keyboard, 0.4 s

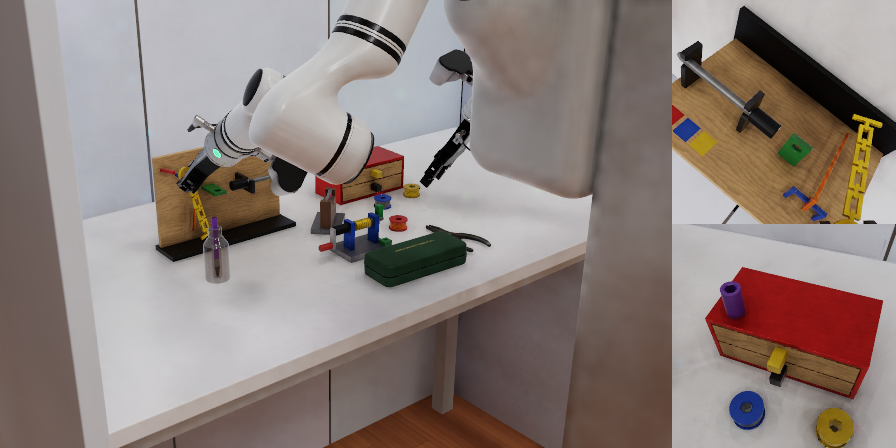R 180 529 1495, -45 85 28, 52 0 86, 43. L -217 430 1216, -47 53 71, -43 57 -70, 25. Camera 578, 0 39 92, 100 0 0

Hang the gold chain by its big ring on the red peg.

R> x1 L> a5 r2 s4 k4 e10 j13 x25
